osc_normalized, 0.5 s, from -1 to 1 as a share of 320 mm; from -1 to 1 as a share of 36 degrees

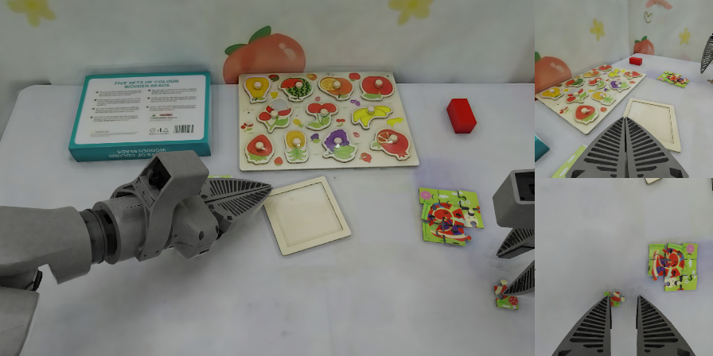R 451 -299 39, 1 0 -100, 99 -16 1, 44. L 582 22 35, 47 -74 -48, -84 -54 0, 0. Camera 256 45 584, 54 -5 -84, -4 -100 3

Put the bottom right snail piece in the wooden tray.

[-0.026, -0.004, -0.017, 0.003, 0.013, -0.009, 0.25, 0.000, 0.000, 0.000, 0.000, 0.000, 0.000, 1.00]
